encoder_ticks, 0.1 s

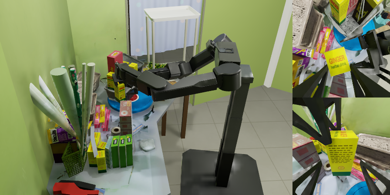R joints -43 17 45 -69 -40 14 15, 615 -1 215, 68 71 -19, 72 -69 0, 94. L joints 81 -14 -76 49 77 -27 -68, 626 35 279, 20 -37 -91, -87 -50 2, 51. Camera 230 1564 1254, 12 -82 -56, -99 -15 0
1553,2238,2557,1262,1590,2205,2219,94,2965,1891,1184,2601,2930,1737,1269,51

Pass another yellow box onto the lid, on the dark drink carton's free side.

1546,2231,2560,1278,1591,2207,2218,95,2965,1891,1184,2601,2930,1737,1269,44
